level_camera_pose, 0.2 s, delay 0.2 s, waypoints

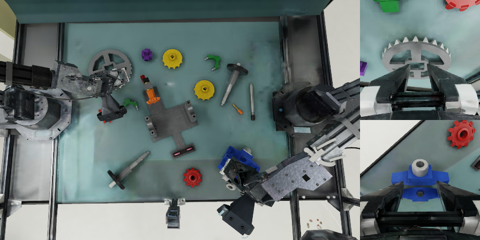R 187 661 -76, -5 100 -8, -81 1 59, 59. L -244 739 269, -11 90 42, -95 3 -32, 30. Camera 797, 2 99 16, 100 -2 0
R547665231495600492419501559059 L439685317489590542405503468030

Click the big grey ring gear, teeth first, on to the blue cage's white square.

R547665231495600492419501559060 L441686317488590543405502470031
